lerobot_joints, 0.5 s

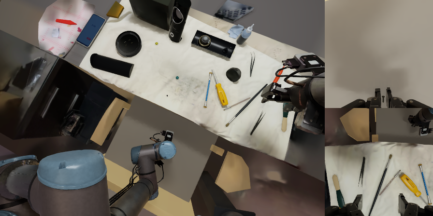R joints 73 -89 108 -108 -90 1, 494 -400 495, 0 0 -100, 31 95 0, 64. L joints 16 -32 112 -163 -95 -33, 247 -56 19, -11 9 -99, 63 77 0, 12. Camera 380 -100 1000, 11 9 -99, 13 -99 -7
{"right_j1.pos": 72.6, "right_j2.pos": -89.3, "right_j3.pos": 107.6, "right_j4.pos": -107.8, "right_j5.pos": -89.9, "right_j6.pos": 1.1, "right_grip.pos": 73, "left_j1.pos": 16.4, "left_j2.pos": -31.8, "left_j3.pos": 112.1, "left_j4.pos": -162.9, "left_j5.pos": -94.5, "left_j6.pos": -33.3, "left_grip.pos": 14}

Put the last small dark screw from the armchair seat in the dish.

{"right_j1.pos": 72.6, "right_j2.pos": -89.3, "right_j3.pos": 107.6, "right_j4.pos": -107.8, "right_j5.pos": -89.9, "right_j6.pos": 1.1, "right_grip.pos": 73, "left_j1.pos": 16.4, "left_j2.pos": -31.3, "left_j3.pos": 111.9, "left_j4.pos": -163.2, "left_j5.pos": -94.5, "left_j6.pos": -33.3, "left_grip.pos": 0}
